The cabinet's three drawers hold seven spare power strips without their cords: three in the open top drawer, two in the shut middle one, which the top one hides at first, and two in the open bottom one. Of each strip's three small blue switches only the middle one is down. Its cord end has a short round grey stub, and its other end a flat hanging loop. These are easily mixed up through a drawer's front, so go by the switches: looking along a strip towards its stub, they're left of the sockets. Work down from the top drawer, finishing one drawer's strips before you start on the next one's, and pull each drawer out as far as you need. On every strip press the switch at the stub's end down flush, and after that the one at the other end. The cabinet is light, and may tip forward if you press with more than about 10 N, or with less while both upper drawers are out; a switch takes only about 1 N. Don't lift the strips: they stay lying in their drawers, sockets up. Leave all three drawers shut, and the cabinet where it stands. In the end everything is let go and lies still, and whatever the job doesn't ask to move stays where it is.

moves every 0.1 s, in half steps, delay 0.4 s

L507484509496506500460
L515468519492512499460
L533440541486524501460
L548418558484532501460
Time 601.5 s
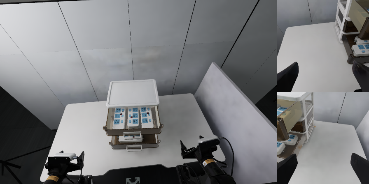C548 R565666315487546588598491520100 L415670302502548588600501498100

L568414577484536501463
L581418589484536501481
L595434594484536503495
L609444593486536503500
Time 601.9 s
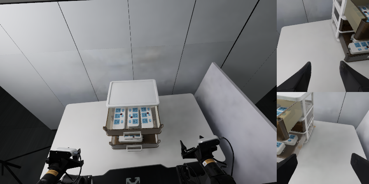C548 R565666315487546588598491520100 L418665306508555583599501489043

L620462587486532503500
L620472584488528505500
L627488574488528505500
L633498566490526505500
